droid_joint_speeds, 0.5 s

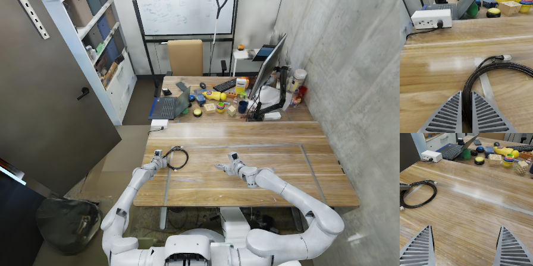R joints 9 -85 -67 -133 105 -36 -32, 566 -186 193, 65 28 -71, 39 -92 -1, 119. L joints 22 38 32 -85 -58 45 19, 720 241 17, 71 -10 -69, -14 -99 0, 15. Camera -54 -51 1276, 62 2 -78, -1 -100 -3

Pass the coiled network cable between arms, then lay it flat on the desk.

[-0.01, -0.01, 0.00, 0.00, -0.01, 0.00, 0.01, 0.00, 0.00, 0.00, 0.00, 0.00, 0.00, 0.00, 0.01, 1.00]
